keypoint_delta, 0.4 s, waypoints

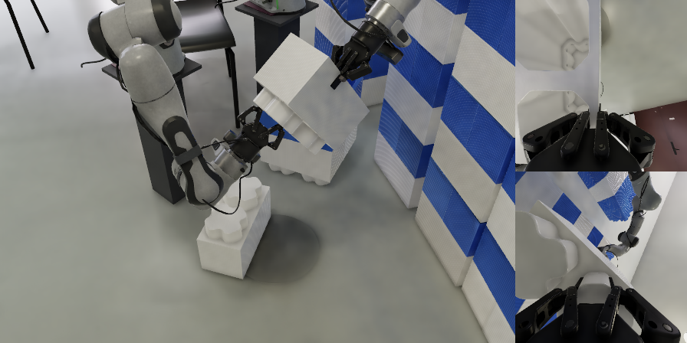R 27 774 1122, 67 -61 43, -74 -59 31, 55. L 169 676 1091, -64 65 -41, 56 4 -83, 12. Camera 1353, -2 67 75, 100 4 0

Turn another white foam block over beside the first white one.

R500499499471477514531524489 L499502500522502468477499534
